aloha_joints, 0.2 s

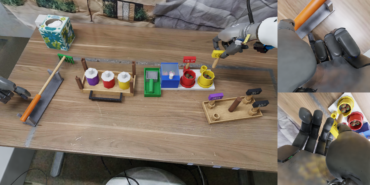R joints 54 -45 -134 -85 10 1 15, 683 -190 198, -8 40 -92, 98 19 0, 11, tips -75 152 230, -75 174 228, -92 134 186, -105 129 162, -108 128 139. L joints -36 69 130 -55 -62 24 -34, 476 550 78, -26 -72 -65, 11 64 -76, 39, tips -74 136 220, -73 188 220, -36 153 135, -15 153 131, 1 157 123. Camera 98 48 786, 54 7 -84, 12 -99 0
[-0.621, 1.201, 2.272, -0.963, -1.088, 0.423, -0.592, 0.41, -0.074, 0.136, 0.220, -0.073, 0.188, 0.220, -0.036, 0.153, 0.135, -0.015, 0.153, 0.131, 0.001, 0.157, 0.123, 0.947, -0.793, -2.337, -1.484, 0.182, 0.010, 0.262, 0.12, -0.075, 0.152, 0.230, -0.075, 0.174, 0.228, -0.092, 0.134, 0.186, -0.105, 0.129, 0.162, -0.108, 0.128, 0.139]

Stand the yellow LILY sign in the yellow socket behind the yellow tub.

[-0.621, 1.201, 2.272, -0.963, -1.088, 0.423, -0.592, 0.44, -0.074, 0.136, 0.220, -0.073, 0.187, 0.220, -0.036, 0.153, 0.135, -0.015, 0.153, 0.131, 0.001, 0.157, 0.123, 0.781, -0.630, -2.239, -1.195, 0.224, 0.039, 0.283, 0.00, -0.075, 0.152, 0.230, -0.075, 0.174, 0.228, -0.092, 0.134, 0.186, -0.105, 0.129, 0.162, -0.107, 0.128, 0.139]
